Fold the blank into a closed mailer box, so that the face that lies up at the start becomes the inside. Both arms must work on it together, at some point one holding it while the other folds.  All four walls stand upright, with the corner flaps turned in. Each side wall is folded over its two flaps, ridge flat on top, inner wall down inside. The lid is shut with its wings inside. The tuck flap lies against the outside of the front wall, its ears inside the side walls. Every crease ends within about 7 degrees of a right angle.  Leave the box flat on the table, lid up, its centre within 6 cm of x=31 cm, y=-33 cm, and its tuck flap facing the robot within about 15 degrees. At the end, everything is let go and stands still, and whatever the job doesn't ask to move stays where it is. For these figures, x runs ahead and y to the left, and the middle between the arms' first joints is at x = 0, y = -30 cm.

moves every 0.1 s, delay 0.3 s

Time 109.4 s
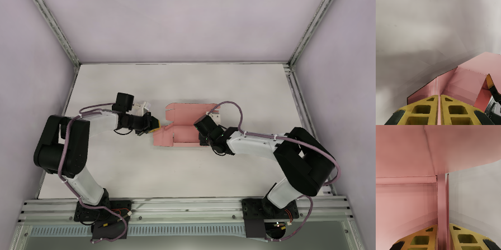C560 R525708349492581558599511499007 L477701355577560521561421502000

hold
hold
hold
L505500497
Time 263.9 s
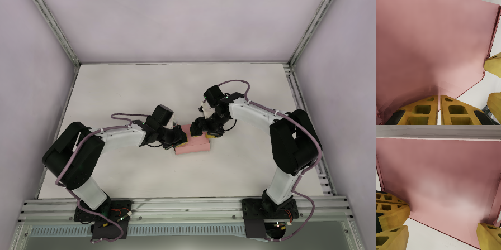C560 R515702342455589493588546514061 L505702338569571515569429514000

R505505498 L498507499
R506505498 L499507498
R507505498 L499507498
R507505498 L498507498
R507505497 L498507499
R508505497 L498507499
R508505497 L498507498
R508505497 L498507498
R508505497 L498507498
R508505497 L498507498
R507505497 L498507498
R507505497 L499507498
R506505497 L498507498
R506505496 L498507498
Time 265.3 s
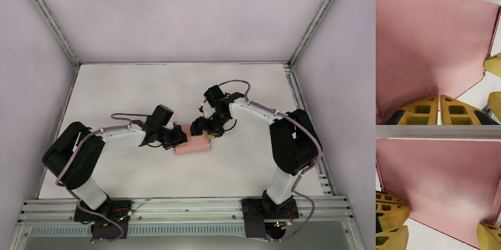C560 R515702342454588492587547514061 L505702338569571515569429514000

R506505496499500497500 L498507499
R506505497499500497500 L498507498
R506505497499500497500 L498507498
R507505496499500497500 L498507498
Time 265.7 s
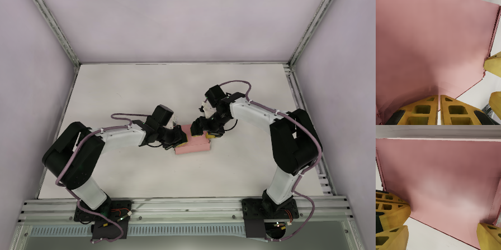C560 R515701342452588492587548513061 L505702338569571515569429514000

R508505496499500497500 L498507498
R509505496499500497500 L498507498
R510505496500500497500 L498507498
R510505496500500496500 L498507499
R511505497500500496500 L498507498
R510505498500500496500 L498507498
R510505498500500495500 L498507498
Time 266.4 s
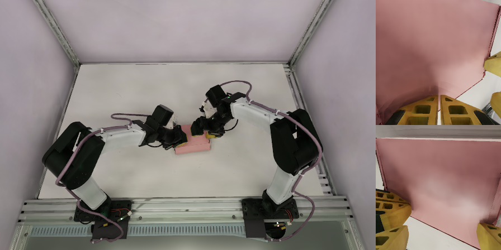C560 R515701342451587492586550513061 L505702338569571515569429514000

R510505498500500495500 L498507498
R510505498500501495500 L498507498
R510505498500501495500 L498507498
R510505498500501495500 L498507498
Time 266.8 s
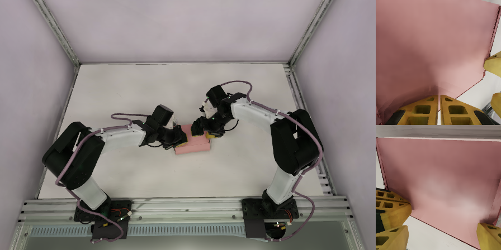C560 R515701342451586491585550514061 L505702338569571515569429514000

R510505498500501495500 L498507499
R510505498500501495500 L498507499
R510505498500501495500 L498507498
R510504498500501495500 L499507498
R510503498500501495500 L499507498
R510503498500501495500 L498507499
R510503498500501495500 L498507499
R510503498500501495500 L498507498
R510503498500501495500 L499507498
R510503498500501495500 L498507498
R510503498500501495500 L498507499
R510503498500501495500 L498507499
R510503498500500495500 L498507498
R510503498500501495500 L499507498
R511502498500501495500 L498507498
R513502498500501495500 L498507498
R514502498500501495500 L498507499
R515502498500501495500 L498507498
R516502498500501495500 L498507498
R517502498500501494500 L498507498
R516502498500501494500 L498507498
R514502498500501494500 L498507498
R512501496500500494500 L498507498
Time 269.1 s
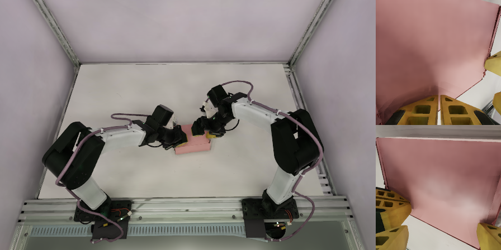C560 R516701342450586491585551514061 L505702338569571515569429514000

R510501496500500494500 L498507498
R509501496501500494500 L498507498
R509501496500500494500 L498507498
R509501496500500495500 L498507498
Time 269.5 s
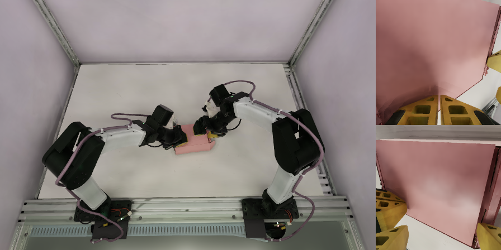C560 R517701343450586491585551513061 L505702338569571515569429514000

R508501496500500495500 L498507498
R508501496500500495500 L498507499
R507501496500500495500 L498507499
R507501496500500495500 L498507498
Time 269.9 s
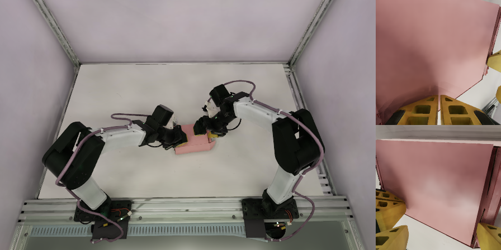C560 R518701343450586492585550513061 L505702338569571515569429514000

R502499496500500495500 L499507498
R496497497500500495500 L498507498
R497494499500500495500 L498507499
R498491501500500495500 L498507499
R502490503500500496500 L498507498
R504490505 L499507498
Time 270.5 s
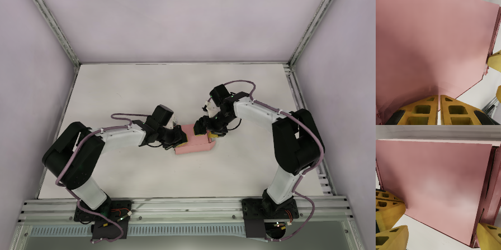C560 R518701343451587492586550513061 L505702338569571515569429514000

R506493507 L499507498
R507496508 L498507499
R505496507 L498507498
R501498505 L498507498
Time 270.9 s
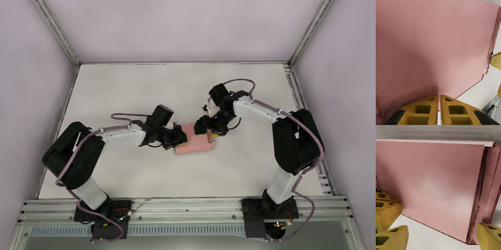C560 R520701343454589492588546513061 L505702338569571515569429514000

R498500504 L498507498
R497502504 L498507499
R497504504 L498507498
R497507503 L498507498
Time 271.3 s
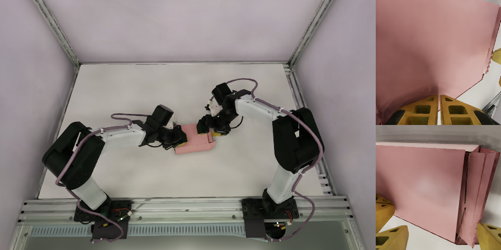C560 R522702344455589492588546513061 L505702338569571515569429514000

R497509502 L498507498
R496508502 L498507498
R496508502 L498507498
R496508502 L498507498
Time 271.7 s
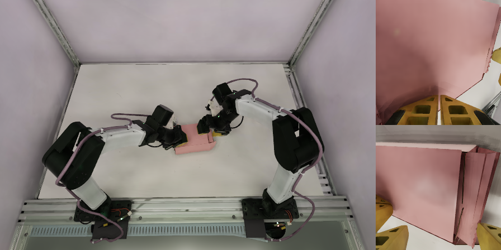C560 R522702344455589492588546512061 L505702338569571515569429514000

R495508502 L498507499
R495508502 L498507498
R495507502 L498507498
R495507502 L498507498
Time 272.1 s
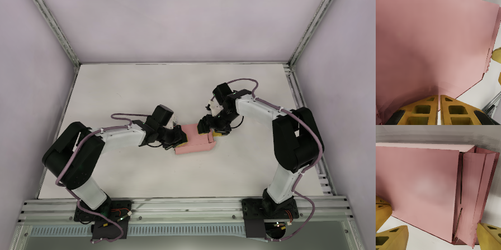C560 R523703344455589492588546512062 L505702338569570515569429514000

R495507502 L498507499
R494506502 L498507498
R494506502 L498507498
R497501501 L498507498
